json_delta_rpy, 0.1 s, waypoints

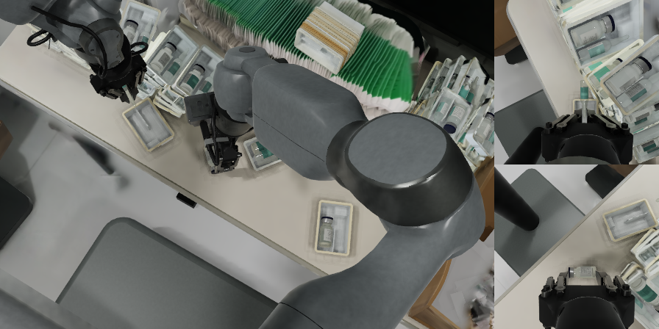R 414 26 22, -15 15 -98, 70 71 0, 52. L 419 201 80, 0 -1 -100, 90 -43 0, 10. Camera 144 -200 1095, 26 15 -96, 50 -87 0

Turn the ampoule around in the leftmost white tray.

{"right": {"position": {"x": -0.3, "y": -0.7, "z": -0.7}, "rotation": {"roll": 0.0, "pitch": 0.1, "yaw": -0.4}, "grip": 0.50}, "left": {"position": {"x": -0.4, "y": -0.2, "z": -0.5}, "rotation": {"roll": 0.2, "pitch": -0.1, "yaw": 0.1}, "grip": 0.04}}
